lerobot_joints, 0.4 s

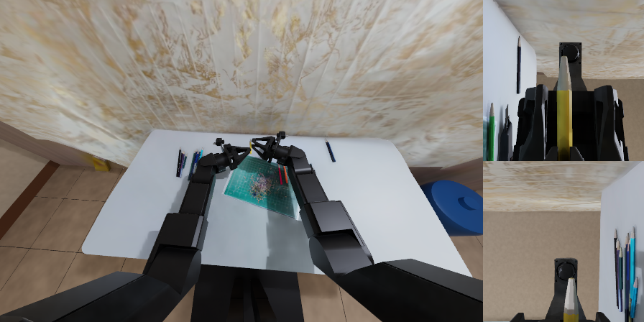R joints -12 1 6 -68 -92 9 60, 574 -23 122, 42 91 -1, -1 0 -100, 35. L joints 7 2 -4 74 88 -8 -60, 543 3 117, 43 -90 -2, 2 -1 100, 6. Torso joints 41. Base. Camera 218 27 594, 50 0 -87, 0 -100 0
{"right_j1.pos": -12.3, "right_j2.pos": 0.9, "right_j3.pos": 5.9, "right_j4.pos": -68.2, "right_j5.pos": -92.1, "right_j6.pos": 9.1, "right_j7.pos": 59.7, "right_grip.pos": 35, "left_j1.pos": 7.2, "left_j2.pos": 2.4, "left_j3.pos": -4.4, "left_j4.pos": 73.7, "left_j5.pos": 87.9, "left_j6.pos": -7.5, "left_j7.pos": -59.6, "left_grip.pos": 6, "t1.pos": 40.6, "forward.pos": 0.0, "left.pos": 0.0, "turn_left.pos": 0.0}

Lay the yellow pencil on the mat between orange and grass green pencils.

{"right_j1.pos": -12.5, "right_j2.pos": 0.2, "right_j3.pos": 5.9, "right_j4.pos": -68.0, "right_j5.pos": -91.6, "right_j6.pos": 9.2, "right_j7.pos": 59.1, "right_grip.pos": 36, "left_j1.pos": 8.4, "left_j2.pos": 0.6, "left_j3.pos": -6.8, "left_j4.pos": 73.6, "left_j5.pos": 90.2, "left_j6.pos": -7.5, "left_j7.pos": -58.2, "left_grip.pos": 0, "t1.pos": 40.6, "forward.pos": 0.0, "left.pos": 0.0, "turn_left.pos": 0.0}
